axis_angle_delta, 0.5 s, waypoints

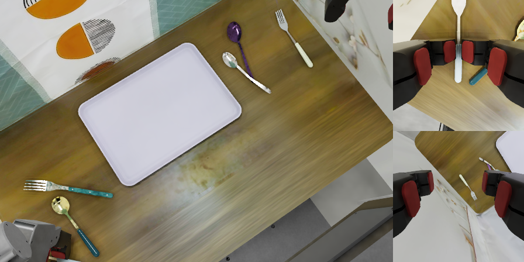R 380 -387 330, -1 3 -100, 67 74 2, 106. L 354 449 6, 1 1 -100, 65 -76 0, 3. Camera 222 128 1032, 20 -14 -97, -56 -83 0

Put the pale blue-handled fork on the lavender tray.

right position: 0.0 0.0 0.1; rotation: -0.68 -0.16 0.71 0.1
left position: -0.1 0.0 1.2; rotation: -0.02 0.92 -0.40 0.7; gripper: 0.0
